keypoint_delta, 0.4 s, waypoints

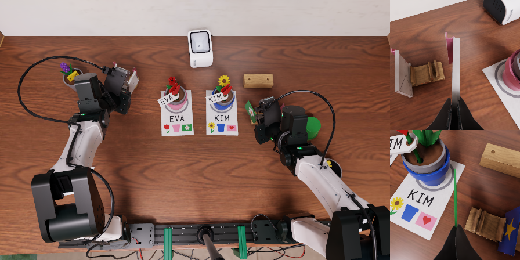R 227 809 324, -31 67 68, 91 1 41, 1. L -202 781 409, 28 64 72, 93 2 -38, 6. Camera 926, 3 94 33, 100 -3 0

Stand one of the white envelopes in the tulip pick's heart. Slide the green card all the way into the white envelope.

R488481512467495478454494482 L506487444536496474554496479
